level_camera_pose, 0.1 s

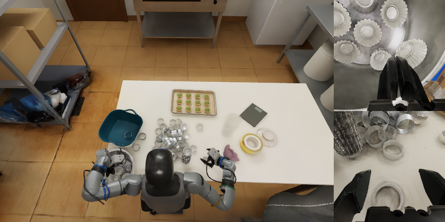R 222 1069 392, -64 52 57, 62 -9 78, 70. L -305 1013 270, 11 96 -26, 35 -28 -90, 2. Camera 1123, -1 83 56, 100 1 0
R556767348436552557562491578070 L424753318511596474535472410002

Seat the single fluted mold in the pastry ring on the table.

R551764353433548557556483581070 L424748321516596479537474411000
